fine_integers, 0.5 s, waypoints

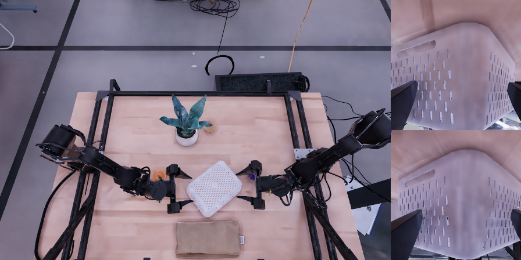R -87 -156 60, 3 84 -55, -100 4 0, 79. L -100 34 59, 8 -83 -55, 100 9 1, 79. Camera -257 4 932, 42 1 -91, 1 -100 -1
-8684,-15595,5953,-15850,16454,8576,7852,-9983,3392,5868,15422,16742,-8243,7864

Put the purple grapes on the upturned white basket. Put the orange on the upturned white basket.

-8441,-18748,8420,-15049,18355,9315,7980,-8951,10305,8967,16102,18025,-7238,7980
